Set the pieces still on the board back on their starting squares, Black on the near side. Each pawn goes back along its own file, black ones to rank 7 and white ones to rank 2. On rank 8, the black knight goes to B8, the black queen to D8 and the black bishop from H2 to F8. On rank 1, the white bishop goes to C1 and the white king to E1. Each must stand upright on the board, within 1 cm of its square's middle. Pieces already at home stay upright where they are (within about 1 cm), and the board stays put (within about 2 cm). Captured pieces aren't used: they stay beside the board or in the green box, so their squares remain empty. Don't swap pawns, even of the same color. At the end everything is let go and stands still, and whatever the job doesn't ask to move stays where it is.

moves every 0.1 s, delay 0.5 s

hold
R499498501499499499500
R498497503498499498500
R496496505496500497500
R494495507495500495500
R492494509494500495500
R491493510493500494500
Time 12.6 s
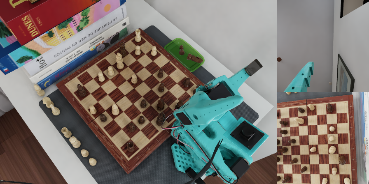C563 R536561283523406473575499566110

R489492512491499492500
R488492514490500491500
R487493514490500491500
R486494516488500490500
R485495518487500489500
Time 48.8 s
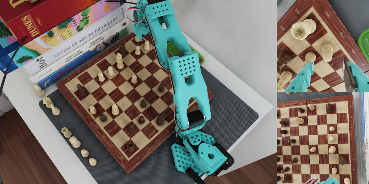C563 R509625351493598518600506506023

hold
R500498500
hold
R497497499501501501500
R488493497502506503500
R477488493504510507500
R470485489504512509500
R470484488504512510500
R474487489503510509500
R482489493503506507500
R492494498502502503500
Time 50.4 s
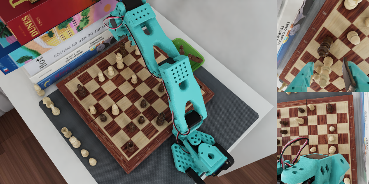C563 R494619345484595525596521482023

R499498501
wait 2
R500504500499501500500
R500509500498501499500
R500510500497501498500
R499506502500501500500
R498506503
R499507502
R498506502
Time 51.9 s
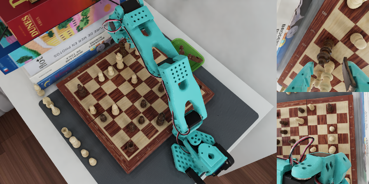C563 R494623345485596523596520480023

R504500504
R503500503502502501500
R502499503501502501476
R502498503501501501476
R502500502501501500487
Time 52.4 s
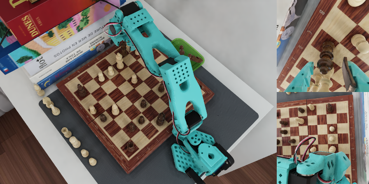C563 R494625345485596523596520479023

R502500502500501500487
R502499502501501500487
R502496502
R503492502501501501490
R503494501
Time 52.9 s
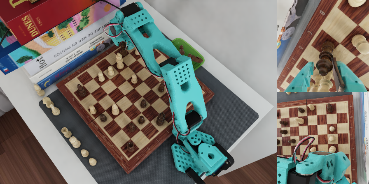C563 R494625345484596524596521479013

R504498499
R505497499500501500490
R505498499
R504498500
R503498502
R502498503
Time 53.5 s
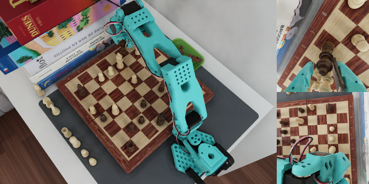C563 R494623345484596525595522480013

R502498503
R502499503
R502499503
R502499503
R503499503
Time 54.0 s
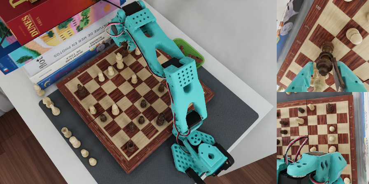C563 R495623343485596523596520479013

R503499503
R502499503
R502499503
R502499503
R502498503
R502498503
R502499503
R502499503
R502498503
R502498503
R502498503
R502498503
R502498503
R502498503
R502498503
R502499503
R502498503
R502498503
R505497498500502500490
R508495493
R506496496
R507495497501502501490
R509496495
R510495494500503500490
R511495494500503500490
R512496493500503500490
R512497492500503501490
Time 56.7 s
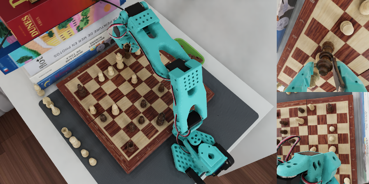C563 R497622341486597522596519479013

R510497493501503501490
R510496493500504501490
R510497492500503501490
R510498492500503501490
R510498491500503500490
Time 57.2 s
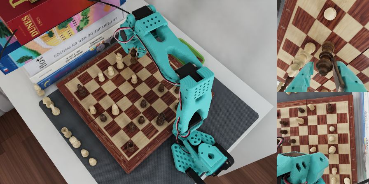C563 R501620335487597519596517476013

R509498491499503500490
R507498494
R505499493
R505499489500500500490
R506499488499500500490
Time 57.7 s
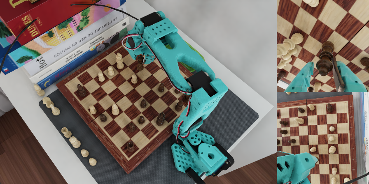C563 R505620330488598518595516474013

R506499489
R506499488
R505499487499501500490
R505499487
R505500488
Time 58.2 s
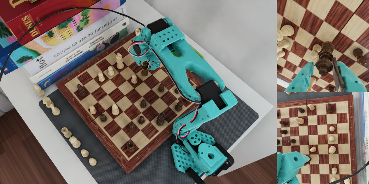C563 R508619326488598518594516471013

R506500488499500500490
R506500487
R506500488499500500490
R506501488499500499490
R507501488498501499490
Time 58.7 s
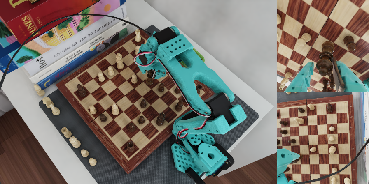C563 R511619319489598516594515470013

R507501489
R509502490499502500490
R510502490499503500490
R509503491499504500490
R508504491499503500490
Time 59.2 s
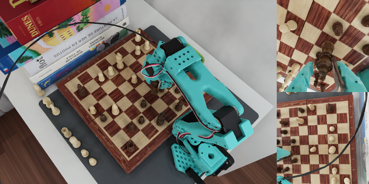C563 R514619313490599513594513469013

R509505491499503500490
R508505492500503500490
R506503495500503500490
R505503496500503500490
R505504496499503500490
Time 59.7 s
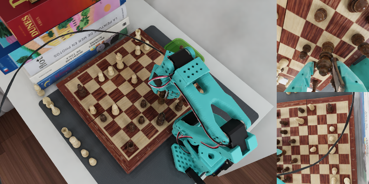C563 R517620308491599511594512467013

R503504498500503500490
R502504500501502501490
R501503501
R501502501
R501501501501502501514
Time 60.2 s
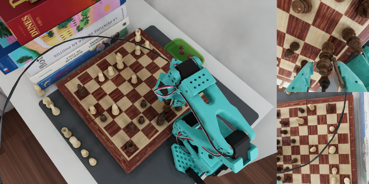C563 R521622304492599510593511465013

R500500502501501501508
R500500502501501501505
hold
hold
hold
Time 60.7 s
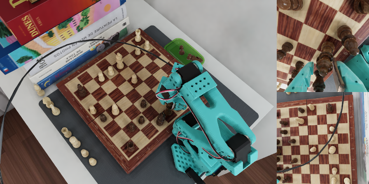C563 R521624303493599508593509464014

R499498502500499500500
R497496501500497500500
R499494503499501500500
R501493506499505499500
R501493506502505502500
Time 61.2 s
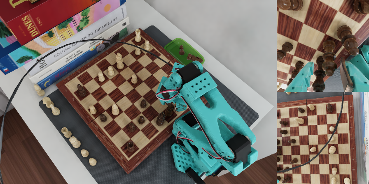C563 R522624303493599509593510463021

R501493505506504504500
R501492505508504505500
R501492505508504505500
R501495503504502503500
R501498501
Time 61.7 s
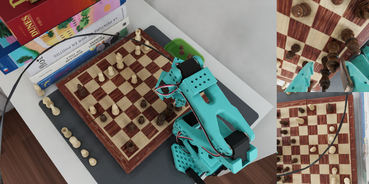C563 R521622305492599511592512462021

hold
hold
R500499500500499500500
R500499502499494498500
R500499505499488495500
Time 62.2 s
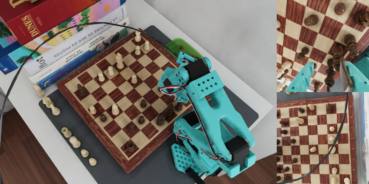C563 R521619307487597521589521459021

R499501508497483493500
R498502510496479492500
R497503512495476492500
R497504513495475492500
R496506514495474493500
R496508514494475494500
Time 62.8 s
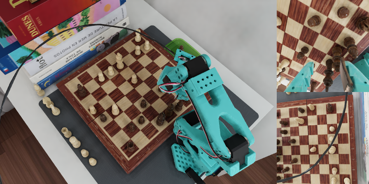C563 R521618308488597521592519466021

R497509513494478494500
R497508511495481496500
R497507508496485497500
R499505505497491498500
R500503503499497499500
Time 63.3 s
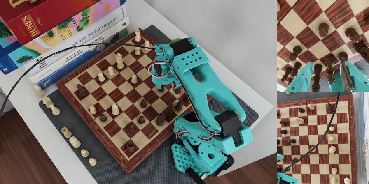C563 R519620314495600507599504512021

R500501502
hold
hold
hold
R500505502
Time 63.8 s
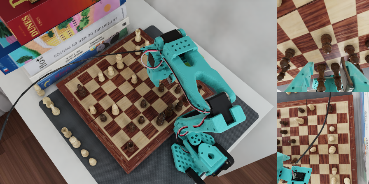C563 R518623318499600500593501537021

R500509502
R501510500498500499500
R502507499
R501506499
R500507499
R501506499
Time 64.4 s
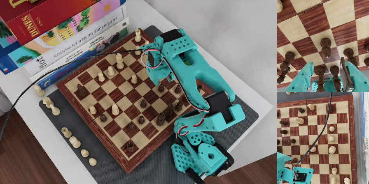C563 R518624319498600502593501537021

R501506499
R502506499
R502505499499501499500
R502504499
R502503499499501500479
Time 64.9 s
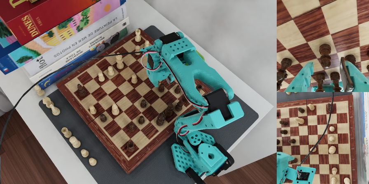C563 R518627319499600501593501537021

R501502499499501500479
R500501499499500500490
R500501499499500500490
R500501499499500500490
R500496500500500500490
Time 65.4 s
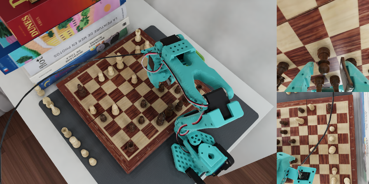C563 R519628319499600501593501537021

R499492501502500501490
R501491499501504501490
R503490496501507501490
R502493498501505501490
R500497499
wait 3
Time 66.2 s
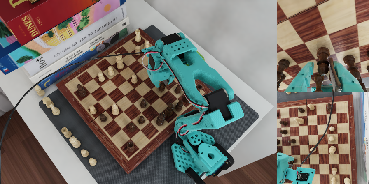C563 R519627319499600501594501535010

R503501494498503499490
R506501490498505499490
R507501489498507499490
R507501489499508500490
R506501490499508500490
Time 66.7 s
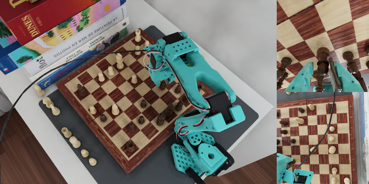C563 R519626319498600502595501532010

R506502491499508500490
R505502494499505500490
R503504498500504500490
R502506499500505500490
R502507499500503500490
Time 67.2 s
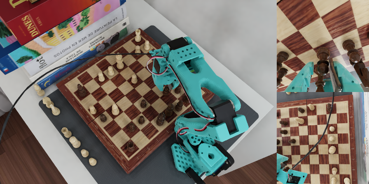C563 R522626315499600500597501523010

R501506500499501500490
R501505500
R501503500
R501503499499501500514
R500502500500501500507
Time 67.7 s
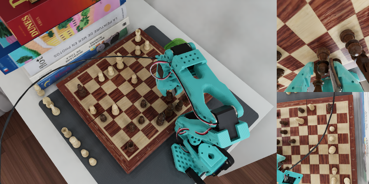C563 R523627312500600498599501514010

R500501500500500500505
hold
hold
hold
R498499500500499500500
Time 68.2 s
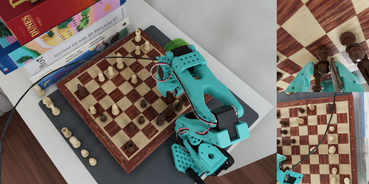C563 R524629312499600498599501514015

R495496500500496500500
R496491500501497500500
R498488501
R498489501501499500507
R498491500501499500507
R499494499500499500505
R499497499
hold
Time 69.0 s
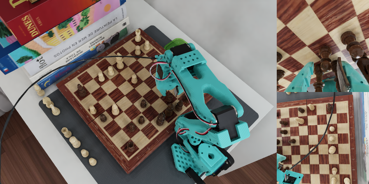C563 R523627313499600499599501515018

hold
hold
hold
hold
hold
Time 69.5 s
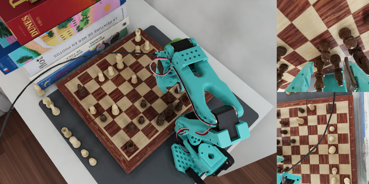C563 R523624313499600499599501515024

hold
R498499503501499501500
R493497509504495502500
R486495516506491503500
R479494523508487503500
R473494527510484504500
R467494528512482505500
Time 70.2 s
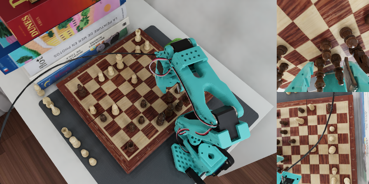C563 R523624313499600499599501516024

R463493528512481505500
R462494525512481504500
R462496521511482504500
R467498516509486504500
R474499511507489503500
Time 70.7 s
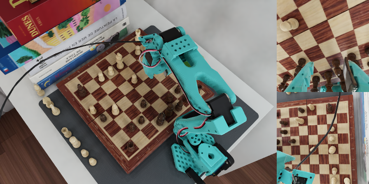C563 R513620323491599514594504533024

R484501506504492501500
R493502503502496500500
R498503502
R499503501
R499502501
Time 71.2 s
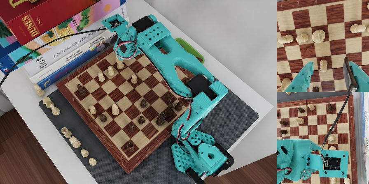C563 R496616334476593529581502558024

R499503501
R500503501
R499503501
R499503501
R499503501
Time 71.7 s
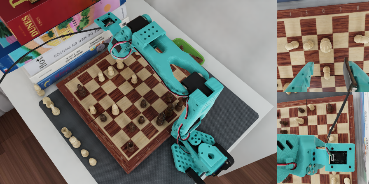C563 R493616335474591531579502561024

R499503501
R499503501
R499503501
R499503501
R499503501
R499503501
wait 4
R498503503
R496506505501499500500
R498509503500499499500
R500511500
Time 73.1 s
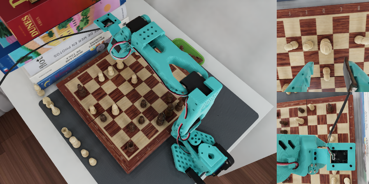C563 R493616335474592531578501562024

R501510500498500499500
R501510499
R500509501
R500506500
R503505501499501499500
R504505502
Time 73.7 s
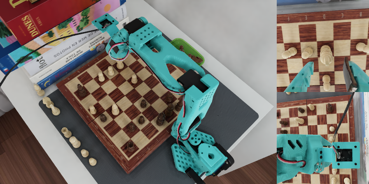C563 R491618337473591532577501563024

R504504502499502500500
R504503502
R503503502
R503502502499502500476
R504502501499502500476
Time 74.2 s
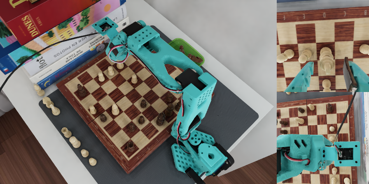C563 R491622337474591531577501563024

R504501501499502500485
R504501501499502500485
R504501501499502500485
R504496501500502500490
R503490502501502501490
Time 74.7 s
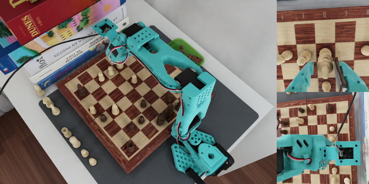C563 R491623337474591531577500564015

R502491501
R501494500501501501490
R500496500
R499495500501500501490
R499496500
R499497499500500500490
R500497499
hold
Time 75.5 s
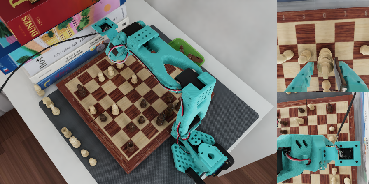C563 R491622337474591531577500564015

hold
hold
hold
hold
hold
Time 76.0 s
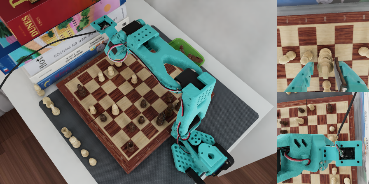C563 R490621338473590533577500564015

hold
hold
R495499502501500502490
R489498503502500504490
R491499502502500503490
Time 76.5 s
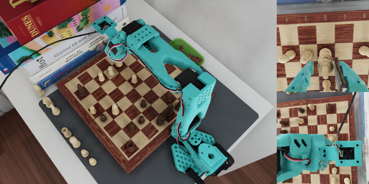C563 R490621338473591532577500564015

R492501501500500502490
R489501501501500503490
R487501501501500503490
R487502501500500503490
R488505499498501501490
R490507499497501500490
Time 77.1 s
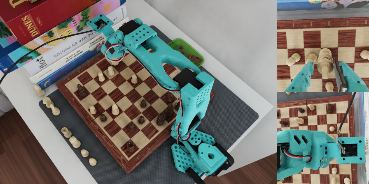C563 R488619338470589534576501565015

R494508499496500497490
R497510499494500495490
R498509500496501496490
R500508500497501498490
R501508500
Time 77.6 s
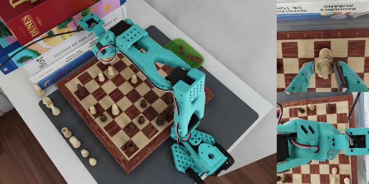C563 R482619338466588534576504565015

R501508500
R501506499498501499514
R500504499499501499508
R500503500499500499505
R501504500
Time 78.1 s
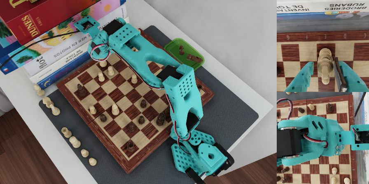C563 R480622338470590530576504565015

R500504500
R500503500
R499498499500500501500
R498493499501500502500
R499490498
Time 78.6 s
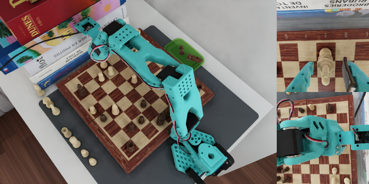C563 R480623338471591529576504565023

R501488498
R502487498
R502487498
R502487498
R502487498
R501491499
